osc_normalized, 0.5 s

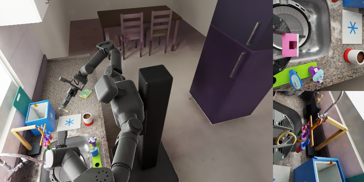R 417 -214 252, 67 52 -53, 24 -83 -51, 34. L 361 116 172, -5 -50 -86, -100 9 0, 47. Camera 96 690 1164, -19 -70 -69, -96 26 0

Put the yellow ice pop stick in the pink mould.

[-0.069, 0.364, 0.006, 0.043, -0.237, 0.254, 1.00, 0.000, 0.000, 0.000, 0.000, 0.000, 0.000, 0.98]
